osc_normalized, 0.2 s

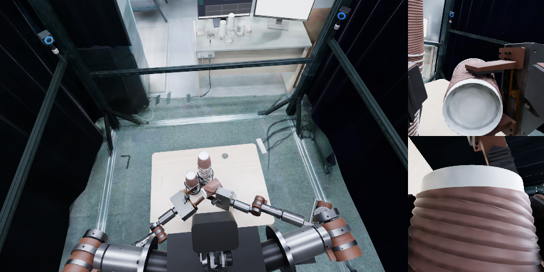R 328 -3 254, 49 87 -11, 24 -1 97, 69. L 315 47 292, 51 -85 14, -85 -46 25, 72. Camera -83 15 1514, 53 -2 -85, -8 -100 -3

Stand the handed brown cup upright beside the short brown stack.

[-0.040, 0.116, -0.123, -0.201, -0.255, 0.099, -0.84, 0.073, 0.046, 0.093, 0.072, 0.033, -0.011, -1.00]
